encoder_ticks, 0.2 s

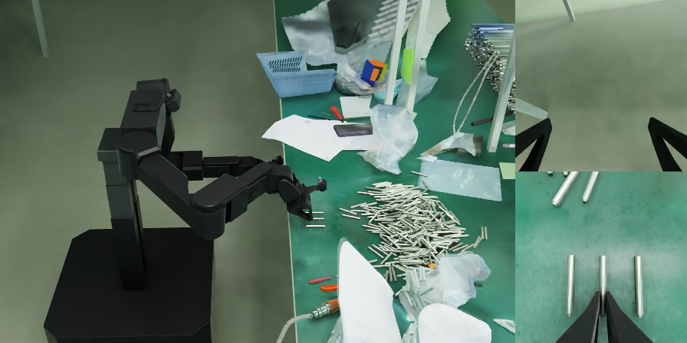R joints -88 53 92 -104 -92 -53 55, 637 -292 14, 50 -2 -86, -3 -100 0, 6. L joints 5 -9 0 85 0 0 -35, 601 283 -261, 82 11 -56, 2 -99 -16, 99. Torso joints 200. Base. Camera 427 -1786 1212, 3 82 -56, 100 -3 0
1047,2650,3096,865,1004,1448,2669,6,2106,1940,2048,3017,2051,2052,1648,99,200,0,0,2048

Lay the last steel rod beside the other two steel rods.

1049,2650,3095,865,1005,1446,2669,21,2106,1940,2048,3017,2051,2052,1648,99,200,0,0,2048
